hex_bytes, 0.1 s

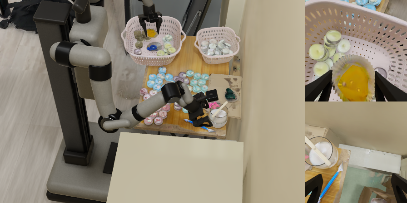R 222 1598 1201, 67 74 5, 8 -1 -100, 89. L -3 1640 1719, 12 86 -49, -97 0 -23, 52. Base. Camera 1782, 0 78 62, 100 0 0

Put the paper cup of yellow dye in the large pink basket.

8008008008008008000067F380C8927F28068396F3800800800
